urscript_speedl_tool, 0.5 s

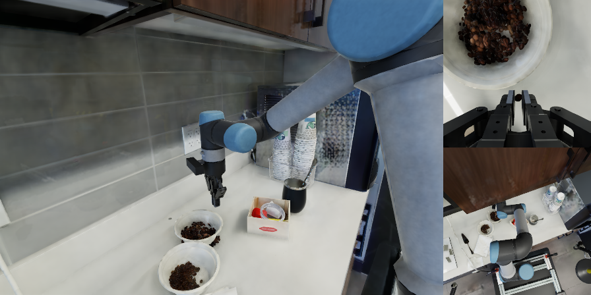R -35 404 638, 0 100 -1, -44 1 90, 8. Camera 498, -1 32 95, 100 4 0

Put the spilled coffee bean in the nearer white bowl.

speedl(in_tool([0.188, -0.207, 0.003, 0.00, 0.00, 0.00]), a=5)
rq_move(255)
